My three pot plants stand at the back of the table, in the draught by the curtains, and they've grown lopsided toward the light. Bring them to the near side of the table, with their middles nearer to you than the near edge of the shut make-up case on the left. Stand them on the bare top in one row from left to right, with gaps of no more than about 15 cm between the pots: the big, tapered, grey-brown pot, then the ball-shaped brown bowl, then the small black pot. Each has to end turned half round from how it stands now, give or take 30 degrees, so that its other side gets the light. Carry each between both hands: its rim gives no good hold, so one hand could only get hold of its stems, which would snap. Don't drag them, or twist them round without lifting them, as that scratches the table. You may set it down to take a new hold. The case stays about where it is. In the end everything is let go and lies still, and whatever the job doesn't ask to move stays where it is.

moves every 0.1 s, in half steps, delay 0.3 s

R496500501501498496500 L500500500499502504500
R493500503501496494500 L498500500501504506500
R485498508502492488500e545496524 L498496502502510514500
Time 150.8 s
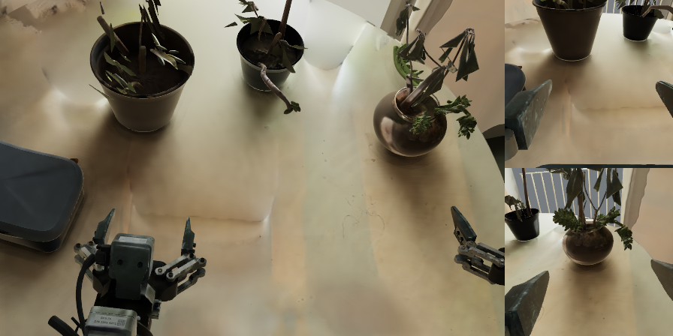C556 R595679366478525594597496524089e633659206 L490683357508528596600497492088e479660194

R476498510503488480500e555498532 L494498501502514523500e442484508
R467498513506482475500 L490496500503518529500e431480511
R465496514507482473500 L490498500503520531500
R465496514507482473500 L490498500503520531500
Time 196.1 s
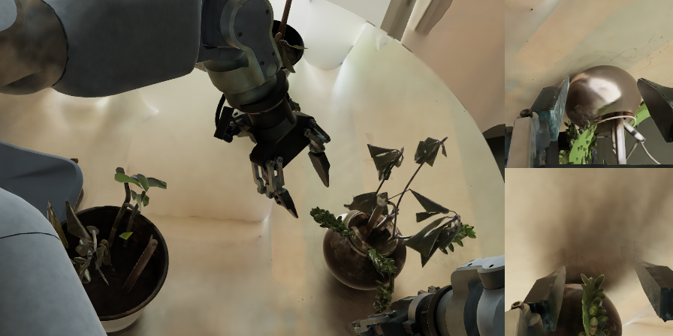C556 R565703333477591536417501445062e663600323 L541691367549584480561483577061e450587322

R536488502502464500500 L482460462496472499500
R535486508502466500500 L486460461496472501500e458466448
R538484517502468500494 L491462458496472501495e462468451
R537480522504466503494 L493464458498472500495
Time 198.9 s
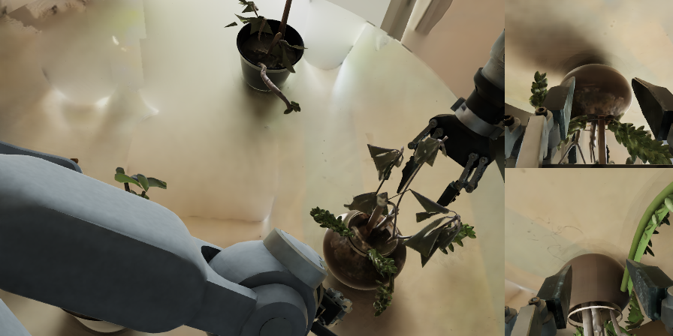C556 R576693372467587464576502435050e646581334 L548694337538581544425499566051e437591312

R491508507500494500500 L506510501500494498500
R491508505 L508510501500494498500
R491510505500494500500 L510510502500492498500
R491510503500494500500 L510510502500492498500e523506520
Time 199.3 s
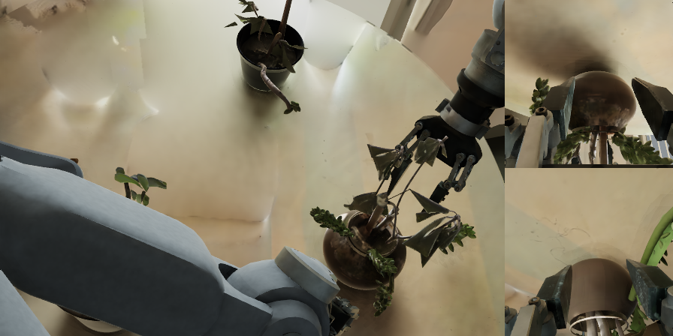C556 R574695373469587461580502440050e642583337 L549697337536581546421500561051e441595316

R493506503 L506506501e516498513
R497500504
R499498504 L497498504
R497498504 L497498504
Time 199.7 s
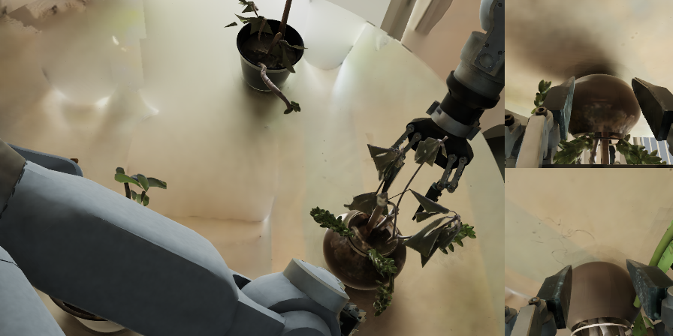C556 R573697373471587460582501443050e639584338 L551699337535581548419501558051e444598318

hold
Re506506499
Re507506497
hold
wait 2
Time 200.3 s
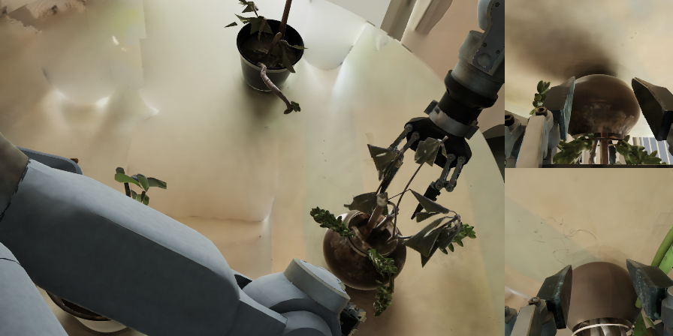C556 R572697373471587460582502443050e639585338 L551698337535581548418501558051e444597318

R497508491 L512508514
R493516483 L524514528
R484520473 L529516535
R481522468 L523518532e534496524
R484518473 L518514523e529492519
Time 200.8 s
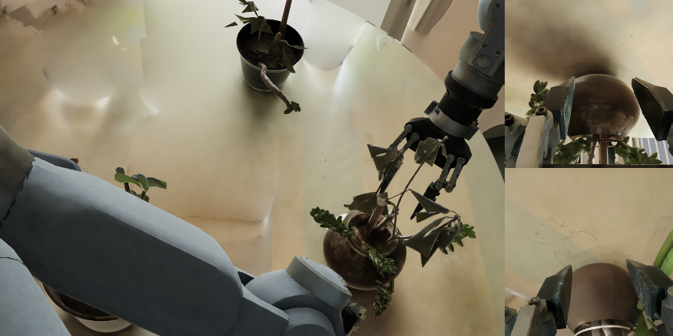C556 R572698372470587461582502442050e640585338 L553700340534581548418500557051e446597320

R488512476 L511508520
R487506482e509514497 L509500518504500499500
R487502482498496502500e509516497 L511492520
R482498477495496505500 L510488522507500497500e511488508
